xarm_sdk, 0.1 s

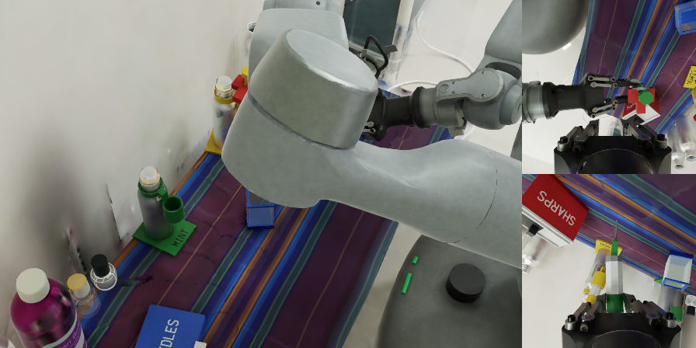R 429 -132 159, 88 16 -45, -34 88 -34, 25. L 387 -116 282, -7 -58 -81, 94 23 -25, 29. Camera 141 676 1068, 29 -55 -78, -89 -46 0
right.set_servo_cartesian([429.1, -132.0, 158.7, -142.7, 55.8, -126.9])
right.set_gripper_position(219)
left.set_servo_cartesian([387.4, -116.0, 282.3, -163.1, 31.7, 112.9])
left.set_gripper_position(255)

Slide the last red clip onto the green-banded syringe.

right.set_servo_cartesian([455.0, -113.0, 175.8, -144.4, 58.2, -126.3])
right.set_gripper_position(0)
left.set_servo_cartesian([365.3, -86.9, 282.8, -163.2, 31.6, 112.8])
left.set_gripper_position(263)
